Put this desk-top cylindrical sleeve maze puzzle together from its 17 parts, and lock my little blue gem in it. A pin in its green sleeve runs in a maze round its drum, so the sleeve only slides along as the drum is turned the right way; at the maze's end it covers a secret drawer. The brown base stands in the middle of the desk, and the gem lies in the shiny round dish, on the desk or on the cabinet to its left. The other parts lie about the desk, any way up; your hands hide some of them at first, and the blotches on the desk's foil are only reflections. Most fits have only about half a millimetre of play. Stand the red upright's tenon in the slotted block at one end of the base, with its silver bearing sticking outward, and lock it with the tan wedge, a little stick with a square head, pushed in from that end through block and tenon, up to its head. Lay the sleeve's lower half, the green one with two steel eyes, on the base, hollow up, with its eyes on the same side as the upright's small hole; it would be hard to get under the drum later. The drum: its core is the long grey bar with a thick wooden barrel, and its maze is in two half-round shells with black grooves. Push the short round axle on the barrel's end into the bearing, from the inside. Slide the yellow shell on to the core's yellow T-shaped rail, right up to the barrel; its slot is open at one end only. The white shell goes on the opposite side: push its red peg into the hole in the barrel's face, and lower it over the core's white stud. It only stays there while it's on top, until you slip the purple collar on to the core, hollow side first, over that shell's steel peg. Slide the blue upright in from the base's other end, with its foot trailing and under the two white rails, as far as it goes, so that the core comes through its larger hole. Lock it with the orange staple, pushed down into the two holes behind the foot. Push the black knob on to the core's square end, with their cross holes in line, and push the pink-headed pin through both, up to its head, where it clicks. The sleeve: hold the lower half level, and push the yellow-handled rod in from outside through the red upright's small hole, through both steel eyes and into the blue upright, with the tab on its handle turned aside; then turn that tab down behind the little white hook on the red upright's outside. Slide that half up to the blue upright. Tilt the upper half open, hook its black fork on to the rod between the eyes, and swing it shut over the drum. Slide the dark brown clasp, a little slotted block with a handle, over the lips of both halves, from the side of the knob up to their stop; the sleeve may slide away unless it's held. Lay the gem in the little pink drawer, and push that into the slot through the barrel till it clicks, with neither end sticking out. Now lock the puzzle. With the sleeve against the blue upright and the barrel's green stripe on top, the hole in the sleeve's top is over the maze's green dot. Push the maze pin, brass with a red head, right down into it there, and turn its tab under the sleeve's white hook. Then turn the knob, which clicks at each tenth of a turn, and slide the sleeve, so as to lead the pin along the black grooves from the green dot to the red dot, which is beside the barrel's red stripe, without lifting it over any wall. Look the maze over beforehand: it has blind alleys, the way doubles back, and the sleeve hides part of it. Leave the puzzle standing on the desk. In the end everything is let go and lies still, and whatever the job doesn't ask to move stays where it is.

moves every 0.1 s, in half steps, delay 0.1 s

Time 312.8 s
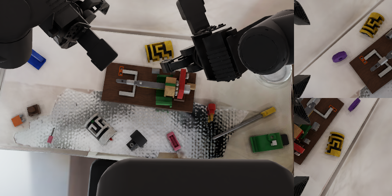C578 R521686319482592534591504540101e588564279 L462675334505594533428527436098e391583270

R455544508510518501500
R465540507508512501500
R473536506506510500500
R479532506506508500500e491558507
